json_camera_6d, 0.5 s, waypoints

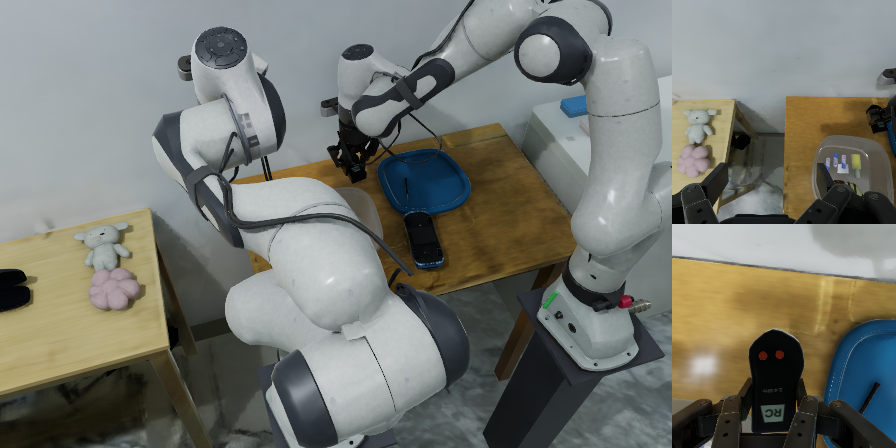R 47 -145 1535, 1 63 78, 91 -32 25, 44. L -208 -164 1118, -15 19 97, 95 -25 19, 87. Camera 1164, 0 -64 -77
{"right": {"position": [0.047, -0.145, 1.535], "rotation": [-0.406, -0.707, 0.579, 0.914, -0.324, 0.246], "gripper": 0.044}, "left": {"position": [-0.208, -0.164, 1.118], "rotation": [-0.277, -0.950, 0.143, 0.949, -0.247, 0.195], "gripper": 0.087}}

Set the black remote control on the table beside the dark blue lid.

{"right": {"position": [0.042, -0.116, 1.568], "rotation": [-0.301, -0.737, 0.605, 0.954, -0.228, 0.197], "gripper": 0.005}, "left": {"position": [-0.208, -0.164, 1.118], "rotation": [-0.277, -0.950, 0.143, 0.949, -0.247, 0.195], "gripper": 0.088}}
